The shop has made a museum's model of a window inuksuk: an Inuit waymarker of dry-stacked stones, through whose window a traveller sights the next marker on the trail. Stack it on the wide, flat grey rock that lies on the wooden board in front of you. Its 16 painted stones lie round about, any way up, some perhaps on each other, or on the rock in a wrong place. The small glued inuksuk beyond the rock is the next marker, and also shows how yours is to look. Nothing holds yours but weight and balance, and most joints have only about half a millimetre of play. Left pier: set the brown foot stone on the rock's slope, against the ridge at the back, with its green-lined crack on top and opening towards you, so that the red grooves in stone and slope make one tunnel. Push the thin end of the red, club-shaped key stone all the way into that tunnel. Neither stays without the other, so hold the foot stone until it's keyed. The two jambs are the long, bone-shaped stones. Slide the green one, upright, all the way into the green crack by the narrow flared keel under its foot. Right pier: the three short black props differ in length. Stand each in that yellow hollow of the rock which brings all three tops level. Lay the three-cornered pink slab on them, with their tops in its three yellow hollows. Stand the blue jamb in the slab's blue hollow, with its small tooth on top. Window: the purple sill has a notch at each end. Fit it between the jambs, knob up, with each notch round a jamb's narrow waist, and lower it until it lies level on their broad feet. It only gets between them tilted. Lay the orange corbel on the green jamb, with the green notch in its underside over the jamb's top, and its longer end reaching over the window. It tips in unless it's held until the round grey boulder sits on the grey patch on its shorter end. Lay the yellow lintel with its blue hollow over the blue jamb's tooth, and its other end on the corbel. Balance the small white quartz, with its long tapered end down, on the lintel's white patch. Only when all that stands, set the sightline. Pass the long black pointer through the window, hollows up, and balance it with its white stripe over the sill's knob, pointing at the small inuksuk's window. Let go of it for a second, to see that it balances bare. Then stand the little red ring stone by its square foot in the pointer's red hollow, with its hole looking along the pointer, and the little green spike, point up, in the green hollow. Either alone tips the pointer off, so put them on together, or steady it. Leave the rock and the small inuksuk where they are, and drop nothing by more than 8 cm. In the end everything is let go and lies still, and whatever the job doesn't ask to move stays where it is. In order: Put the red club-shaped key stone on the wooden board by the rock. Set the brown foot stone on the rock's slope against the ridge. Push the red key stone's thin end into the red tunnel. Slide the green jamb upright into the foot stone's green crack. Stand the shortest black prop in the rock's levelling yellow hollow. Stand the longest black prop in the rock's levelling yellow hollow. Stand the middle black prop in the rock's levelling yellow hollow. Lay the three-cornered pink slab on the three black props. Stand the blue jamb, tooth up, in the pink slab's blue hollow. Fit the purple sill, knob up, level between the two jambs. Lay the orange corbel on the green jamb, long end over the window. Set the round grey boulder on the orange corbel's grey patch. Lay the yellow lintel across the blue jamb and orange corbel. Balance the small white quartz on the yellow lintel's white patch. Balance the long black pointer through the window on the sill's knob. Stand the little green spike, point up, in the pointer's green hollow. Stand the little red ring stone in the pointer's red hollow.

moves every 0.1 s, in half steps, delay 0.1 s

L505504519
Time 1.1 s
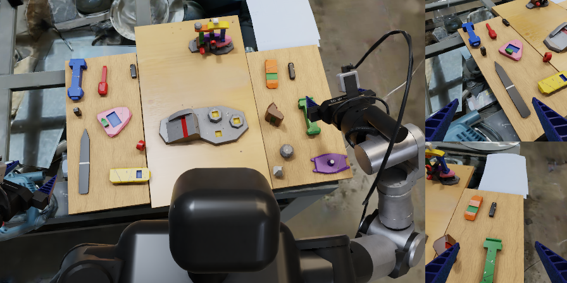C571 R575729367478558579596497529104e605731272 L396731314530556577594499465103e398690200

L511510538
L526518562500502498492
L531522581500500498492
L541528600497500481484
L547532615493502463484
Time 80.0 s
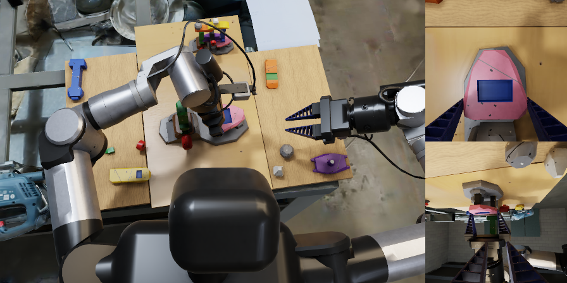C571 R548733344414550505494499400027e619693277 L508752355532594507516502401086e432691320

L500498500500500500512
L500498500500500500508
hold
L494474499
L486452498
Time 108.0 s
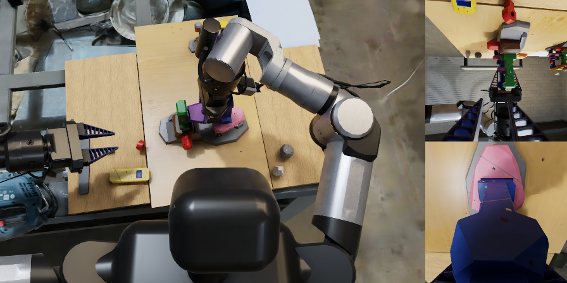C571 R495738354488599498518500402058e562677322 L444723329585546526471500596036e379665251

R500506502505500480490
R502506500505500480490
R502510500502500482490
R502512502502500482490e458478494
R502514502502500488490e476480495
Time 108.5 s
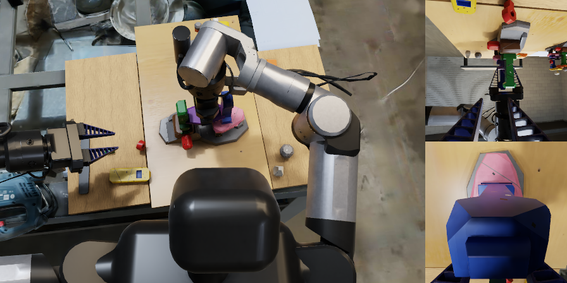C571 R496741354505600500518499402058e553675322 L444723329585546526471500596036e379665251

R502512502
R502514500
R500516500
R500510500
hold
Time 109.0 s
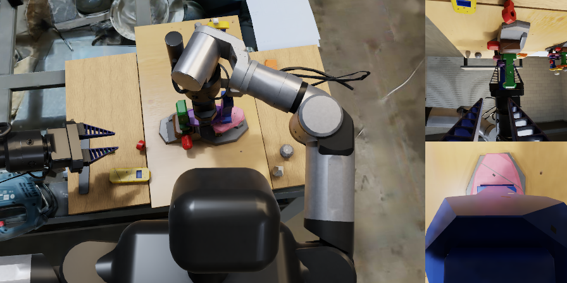C571 R496744354509600501518499402058e550673322 L444723329585546526471500596036e379665251

hold
hold
R500500500500500500514
R500500500500500500512
R500500500500500500508
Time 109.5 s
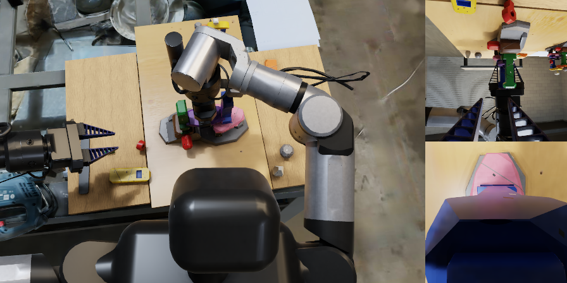C571 R496744354509600501518499402065e550673322 L444723329585546526471500596036e379665251

hold
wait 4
R500486500
R498470500
R496460499
R494460499
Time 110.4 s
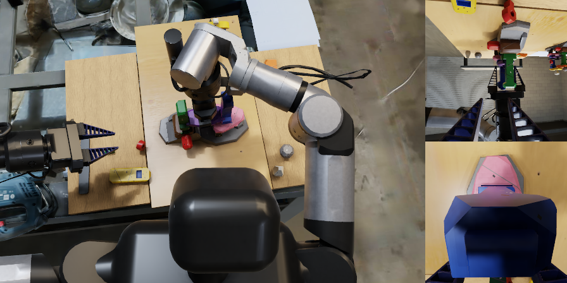C571 R496739354509600501518499402069e550670321 L444723329585546526471500596036e379665251

R502444498502496500492
R509426495504490503492
R525400495508478503486e527440481
R539386495510468501490e534434476
R557384508514458498495
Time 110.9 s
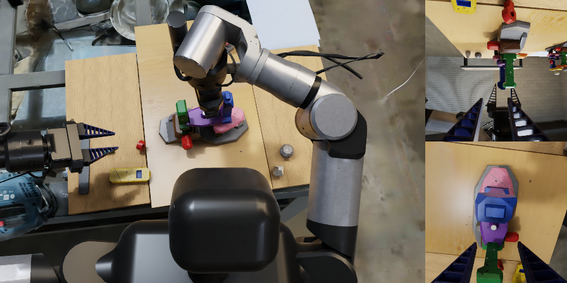C571 R499722353508600505530503405055e553662319 L444723329585546526471500596036e379665251

R563390513514450498500
R579414531519440495500
R590440547521430493500
R593492561520434489500
R585534572520438487500
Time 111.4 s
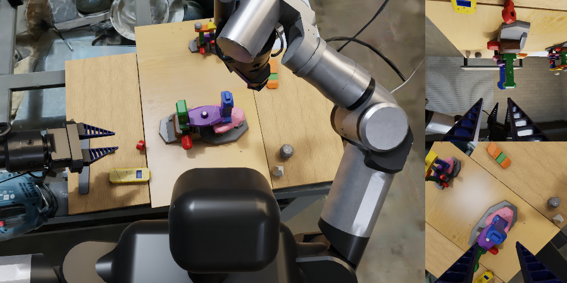C571 R520701361505597526576513437053e568654313 L444723329585546526471500596036e379665251

R573572571516448486500
R563588569514458488500
R554600564512464487500
R548604561510468489500
R542608558508472489500
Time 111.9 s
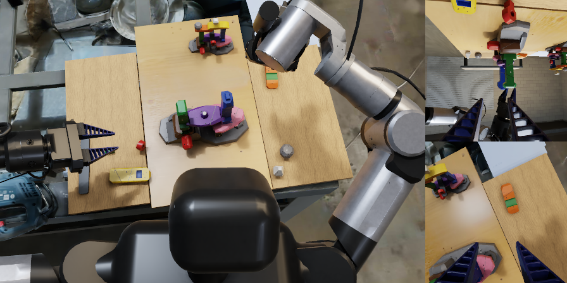C571 R537723382500590543598508482053e584666313 L444723329585546526471500596036e379665251

R542610558510476489500
R537608554507478491500
R536604549505482491500
R523582539505488493500
R517566527503494496500
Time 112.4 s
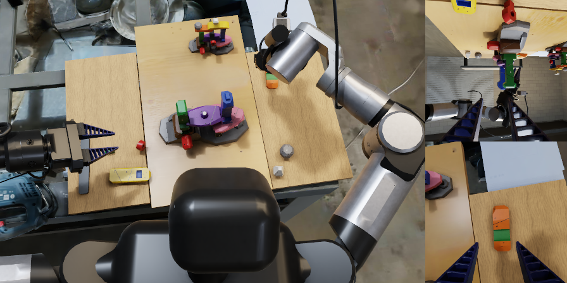C571 R545746396499587549600501500053e587677315 L444723329585546526471500596036e379665251

R509546521e493536507
R508536517498498498500e491532507
R501516508
R502502502
R502496502
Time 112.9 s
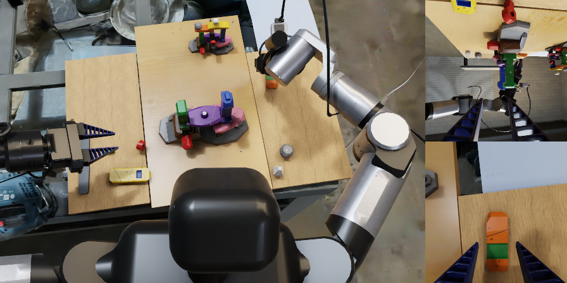C571 R546756400499587549600499504053e585685316 L444723329585546526471500596036e379665251

hold
R500516512
R499534522502502500500
R503544521
R505540519
R504528515
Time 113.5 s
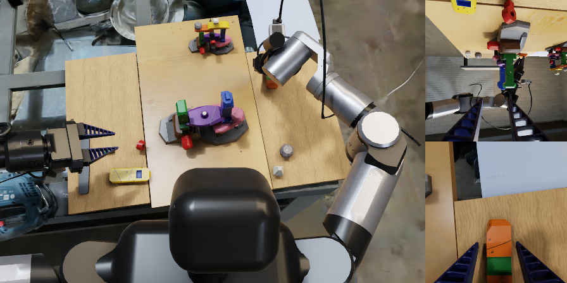C571 R546763404499586550600499503053e582688318 L444723329585546526471500596036e379665251

R503518510
R503508505500500500492
R504502501500500500492
R504500501500500500484
R502500500500500500484
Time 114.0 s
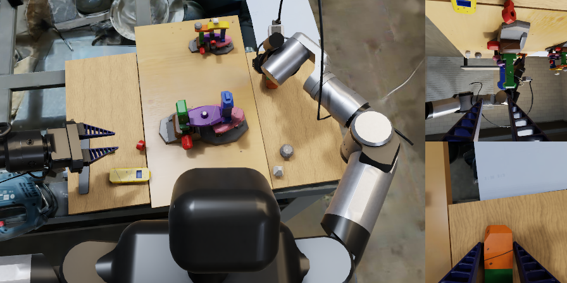C571 R546765405499586550600499503043e580690319 L444723329585546526471500596036e379665251

R502500500500500500484
R502500500500502500484
R502500500500502500492
R502500500500500500492
R502500500500500500492
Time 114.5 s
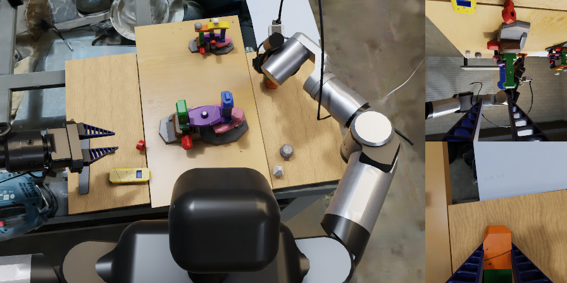C571 R546765405499586550600500502034e581689318 L444723329585546526471500596036e379665251

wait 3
R502488500 L516500498500502502500
R502474500 L533500496499506504500
R508460475494512511490 L556496492501512508500
R515456448491524523490 L570496489501514510500
R518458412485542534490 L595492485503518510500
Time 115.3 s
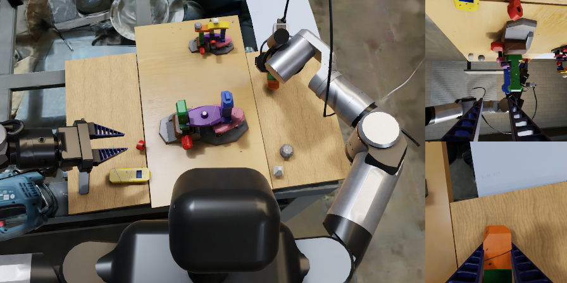C571 R548760401498588548600505495034e585687316 L452723328583551522475499597036e379665254

R508466382478554543490 L611494483502522512500
R493470374474554543490 L622492480502526512500
R481470374472556543490e567494441 L620490480502526512500
R465470376471554538490e551496449 L610492481503524510513
R456472379469554534490 L601492484503524510513
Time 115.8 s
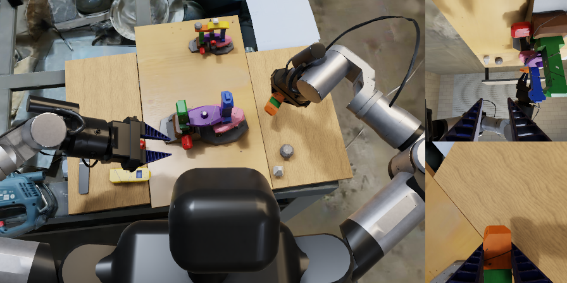C571 R547751371483593532575533442034e603682303 L480723324579561507494497600039e381667269

R441472385470552530490 L579498487501518508508
R432474390470550528490 L559500494501512504500
R422474394470546524490 L541508498
R421476398469544520490 L531512498e512514528
R416476408471538518490 L515510496e504512515
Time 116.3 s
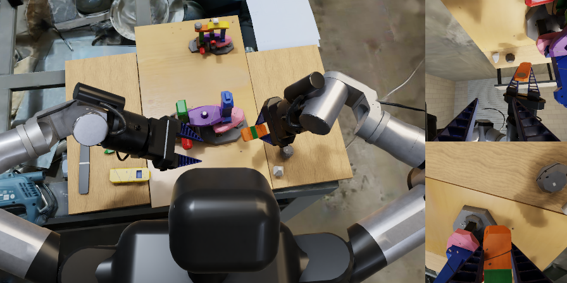C571 R530745342470594515526523406034e609678296 L496723322576565499506496600049e387667285

R417478414474536515490e487510518 L507502495
R429482432480526511490e485514522
R444488450487516508490
R460492470491512505490
R469492478494508503490
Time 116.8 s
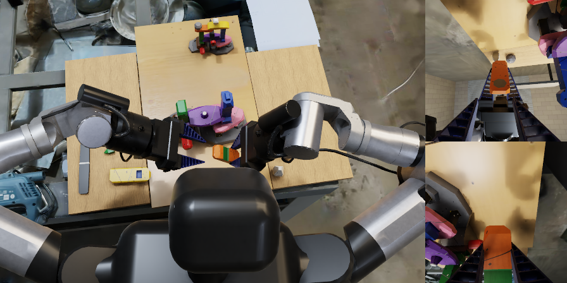C571 R511741323462592505496504400034e606679300 L497724322576565498506496600049e388669287

R485496490
R494498497
hold
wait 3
L512512500
L526524500
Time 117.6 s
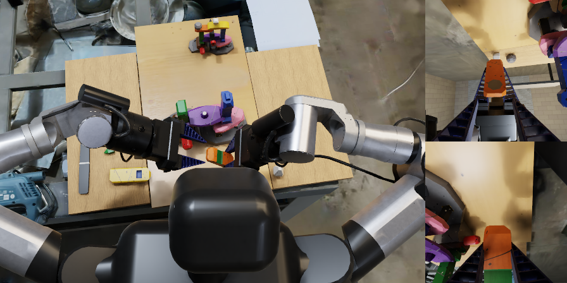C571 R509740322462592504494502400034e604679301 L499725322577564499506496600049e389669288

L529530496
L529528496
L521520497
L512512498
L506506501500502500492
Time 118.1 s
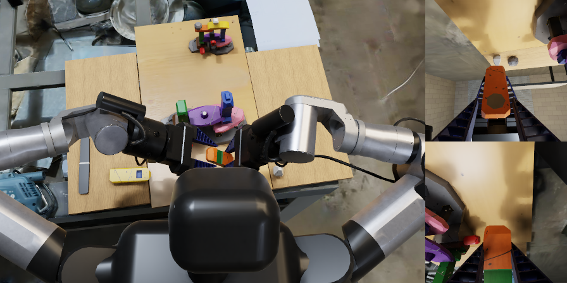C571 R509740322462592504494502400034e604679301 L505730321576564498506496600049e392671293

L502502500500502500492
L497502504500500500484
L498502502500500500484
L498502502500500500484
L498502502500500500484
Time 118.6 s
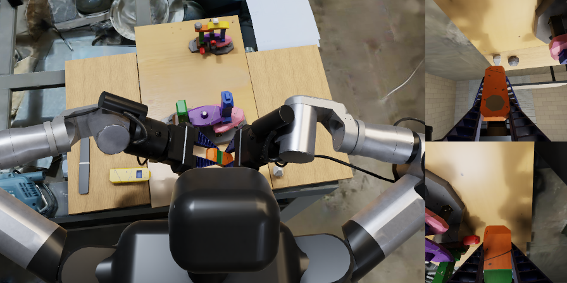C571 R509740322462592504495502400034e604679301 L506731321577564497507496600034e392671294

L498502502500500500492
L498502502500500500492
L498502502500500500492
hold
hold
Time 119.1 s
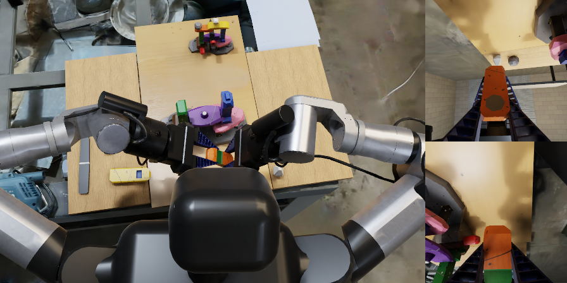C571 R509740322462592504495502400034e604679301 L506731321577564497507496600034e392671294

hold
R500500500500500500515
R500500500500500500515
R500500500500500500510
hold
hold
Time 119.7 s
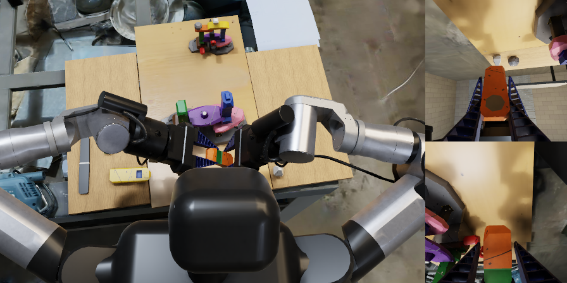C571 R509740322462592504494502400047e605679301 L505731322577564497507496600034e392671294

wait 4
R506486499
R512472498
R514464500
R512464500
R535480509 L497492494512508498490
R560496516500498500500 L493484489523516495490
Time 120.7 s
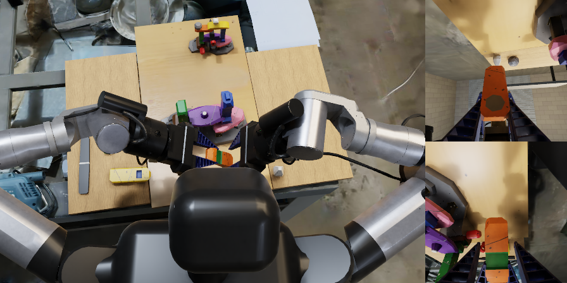C571 R515733322462592504496503400047e608676296 L505730321577564498509492599034e391672292

R585522526498498498500 L490472483537526493490
R599538532496498497500 L484466482552536491490
R605548533494498497500 L482464485560540488490
R606550535496498497500 L481464489564540487490
R601550532496500497508 L480466495566538489490
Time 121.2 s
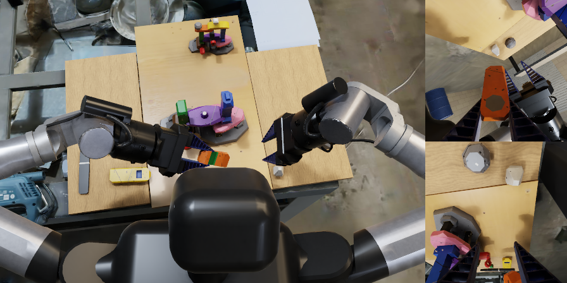C571 R537741329464593502500502400047e615675285 L501723318582557502534450580034e386673286

R595548529496500497508 L482470500568538491490
R572540522e507520491 L481472505568536491490
R554536516496502497500e504522499 L480474513568534491490
R525530509 L479478521570532491490e487524480
R509530505 L478480525572530494490e488528484
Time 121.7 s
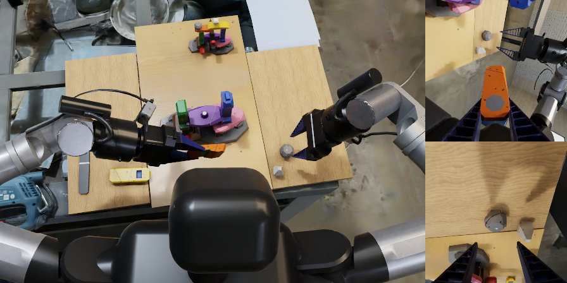C571 R556751336466594500502501400055e618677280 L496716320588548506546413516034e382675278

R500520500 L480484532572530494490
R500508498 L481484538574528494490
L480488544574526494490
L479490548574524494490
L479492554573522496490
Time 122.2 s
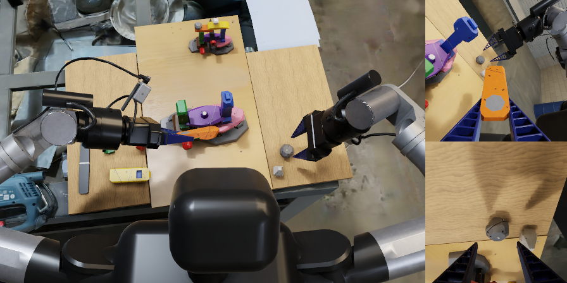C571 R557754336466594500501500400055e618679281 L490712329592537511537427443034e380683276

L478494560573520496490
L479496566575518496490
L478500570575516496490
L482506560559512498490e525590522
L485512552545508498490e530590520
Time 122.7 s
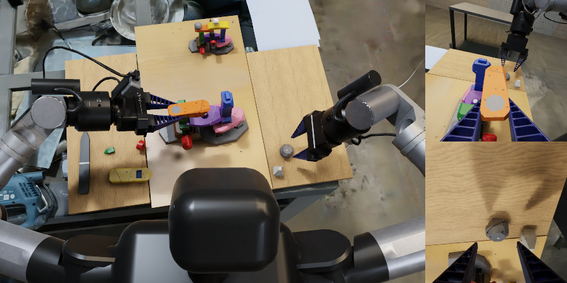C571 R557754336466594500501500400055e618679280 L483714346595526516520488403034e382699280

L493516533527504496490
L498524518510500497490
L499514506
Le510522503
Le510520503
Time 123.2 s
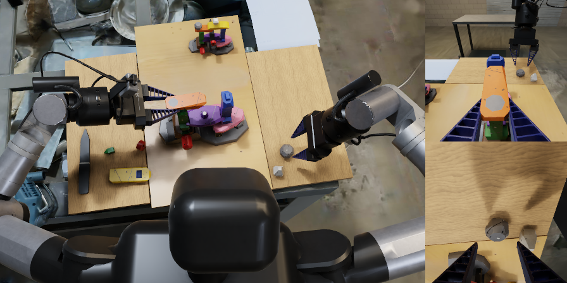C571 R557754336466594500501500400055e618679281 L482718351596523517518501402034e386710281

L502496500
hold
hold
L502496500
L502496500
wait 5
R492520501 L502504500
R484540500 L502510498
R482546496 L500514498
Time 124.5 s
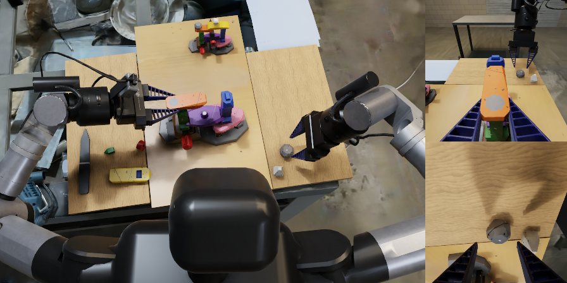C571 R555758336466594500501500400055e618681281 L482718351596522517518500402034e387714282

R486540498 L500516500e518540500
R490528499 L500512500e524546501
R494518499 L498504500
R498508500 L498506500
L500508500
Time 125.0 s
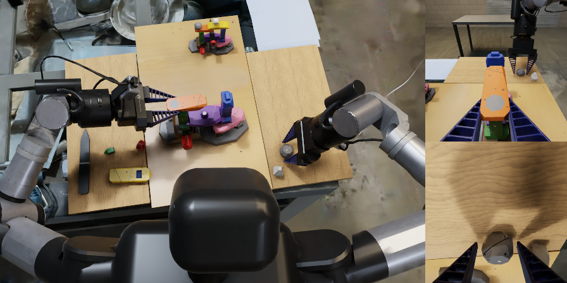C571 R553765336466594499502500400055e617684283 L482720351596522517518500402034e390720281

R500500500500500500492 L500508500e518528502
R502500500500500500492 L500510500e522534503
R502500500500500500484
R502500502500500500484
R500498502500500500484
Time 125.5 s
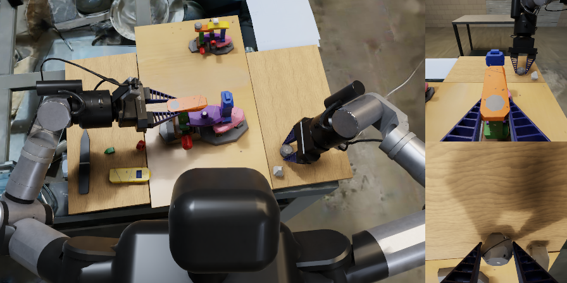C571 R553765336465594499502500400038e617685283 L483721351596522517518501402034e392723281

R500498500500500500484
R500498500500500500492
R500498502500500500492
R500500502500500500492
R500486502
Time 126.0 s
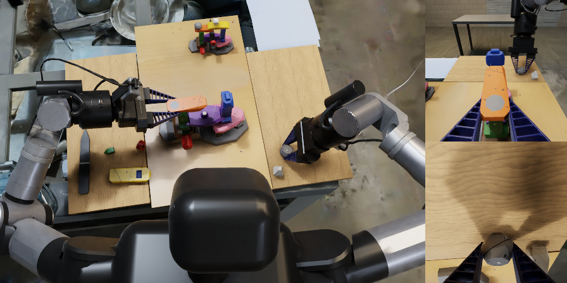C571 R553765336465594499502500400038e617684283 L483721351596522517518500402034e392723281

R500472502
R490448497
R477432489
R454414482502496498490
R439402475502494498490
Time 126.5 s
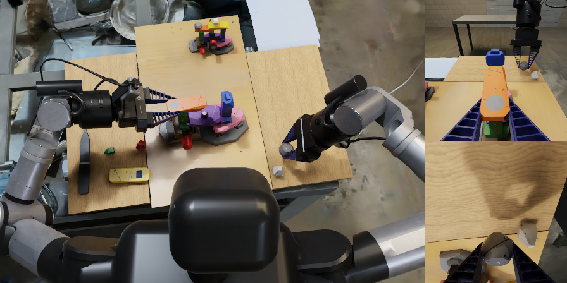C571 R550754333466594498501498400038e617681284 L483721351596522517518500402034e392723281

R424396477504492501490
R420398481504494501490
R413402488504492501490
R408406493504492501490e445500579
R402412505502494500490e427496587
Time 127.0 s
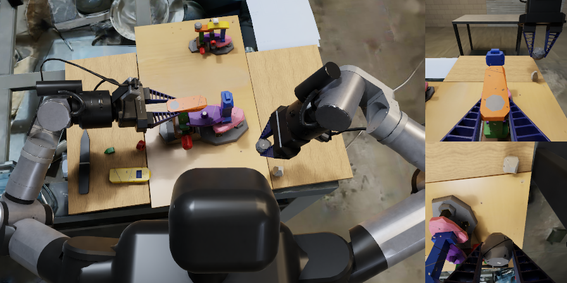C571 R527727327466594496507498400038e607676296 L483721351596522517518500402034e392723281

R399416514504492501490
R395428526504492501490
R392438536502494500490
R390454550500496500490
R391466560500496500490
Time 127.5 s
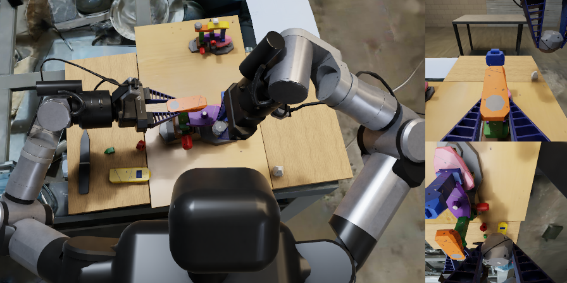C571 R499710334466594495513499401038e582672315 L483721351596522517518500402034e392723281

R400484563500496500490
R408494566500496502490
R434508557e418482507
R455516546e441486500
R478522529502502498490
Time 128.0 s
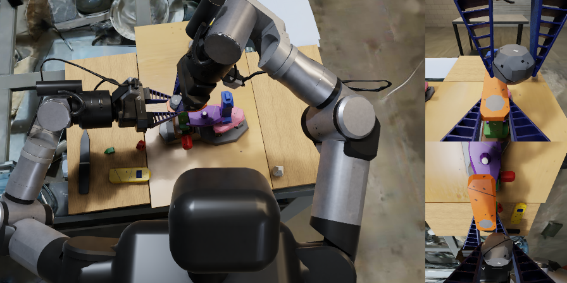C571 R479710348466594493518499402038e559669321 L483721351596522517518500402034e392723281

R488526513
R497514506
R500506502
hold
hold
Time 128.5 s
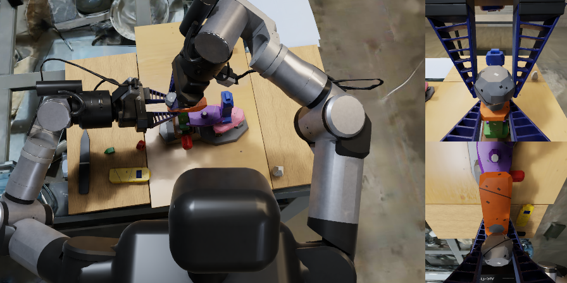C571 R476714350466594494517500401038e555670321 L483721351596522517518500402034e392723281

R500504502
R500508502
R502512500
R502512500
R502510500
R502506500
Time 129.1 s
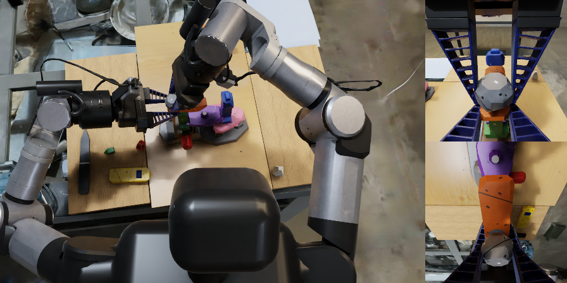C571 R476717350466594494517500402038e556671322 L483721351596522517518500402034e392723281

R502504502
R502504502
hold
hold
hold
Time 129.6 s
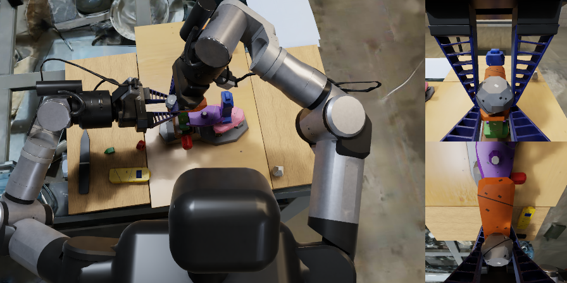C571 R476718350466594494517500401038e556671322 L483721351596522517518500402034e392723281

hold
R502500502500500500514 L500500500500500500514
R500500502500500500512 L500500500500500500512
R500500500500500500508 L500498500500500500508
hold
hold
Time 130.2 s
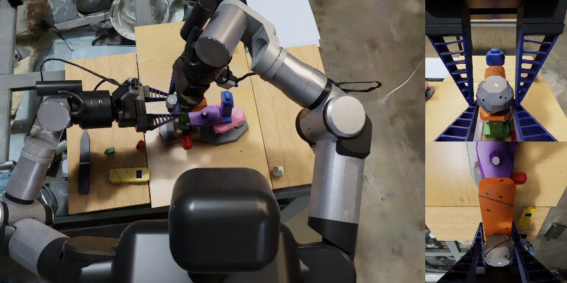C571 R476718350466594494517500401049e556671322 L482722351596522518518500402045e392723281

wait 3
R506482501 L478494497
R514464502 L459490492
R514450504 L448492495
R514452504 L448492493e504514488
R523462493496504512500 L450510481499500520500e493498489
R530472484493510521500 L456524468497500536500
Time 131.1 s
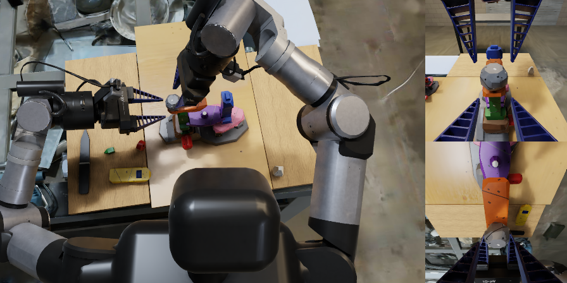C571 R480709351465593494516499401049e559668320 L472720348595526517517500402045e390722278

R542494473486514528500 L460540452496504556500
R546504462483514536500 L465558443495504568500
R554512459480516540500e637558456 L470558439496506570500e476422511
R553512453478518541500e631558439 L470560437494508572500e490428527
R557514453476518539500 L470558439492510572500
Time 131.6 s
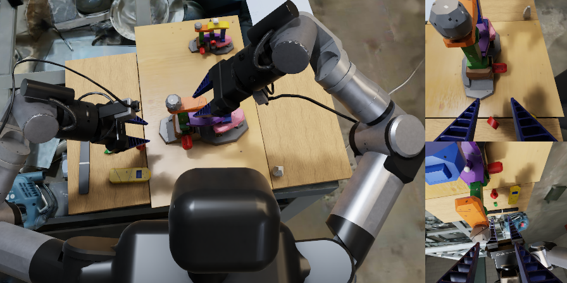C571 R492707343437576488504488401049e588679313 L461733336568573513515504401045e383706279

R557512453474516541500 L470556439492510572500
R557512455472514543500 L471554444493510568513
R559514456470512542500 L473552446493510566513
R554514461471512536507 L482544457493508550507e544474563
R549514466473510533507 L490536470495510534500e534474543
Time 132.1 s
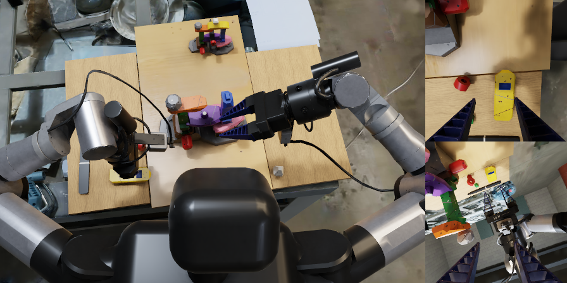C571 R506710331411543483500464407050e612693292 L453748321513599503507502400056e390696294

R538508473478506527500 L490532484497504520500
R531508480483506522500 L497530490499504510500
R522502485488504516500 L499516496e501480504
R518504486490502511500 L501506494e498466500
R509500495497500508500 L496498501
